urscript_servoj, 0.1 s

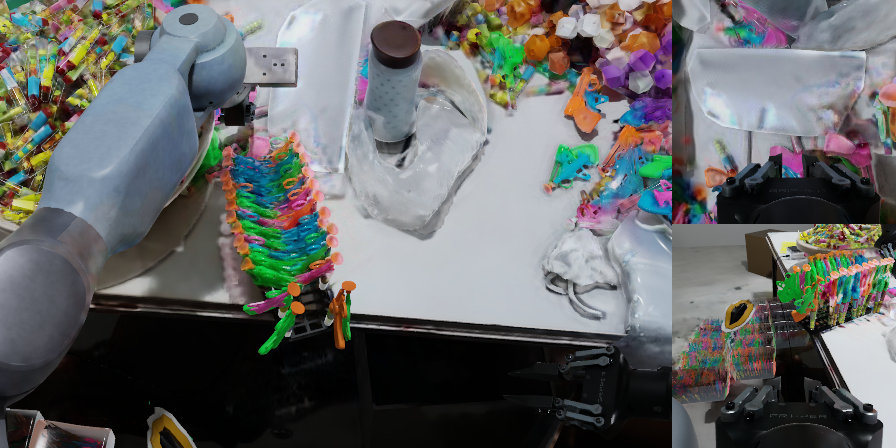R joints -7 17 -36 100 52 -8 -52, 442 -143 96, 15 83 -53, 98 -18 1, 25. L joints -39 -75 95 -37 -40 17 47, 806 195 73, 46 -5 -89, -89 -7 -45, 22. Camera 112 24 1093, 46 4 -89, 9 -100 0
servoj([-0.1182, 0.2961, -0.6294, 1.7466, 0.9044, -0.1391, -0.9113]) # right
rq_move(192) # right
servoj([-0.6736, -1.3030, 1.6538, -0.6377, -0.6924, 0.2889, 0.8242]) # left
rq_move(201) # left

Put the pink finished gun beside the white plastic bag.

servoj([-0.1210, 0.2932, -0.6303, 1.7508, 0.9077, -0.1367, -0.9131]) # right
rq_move(193) # right
servoj([-0.6659, -1.3068, 1.6514, -0.6299, -0.6915, 0.2809, 0.8207]) # left
rq_move(200) # left
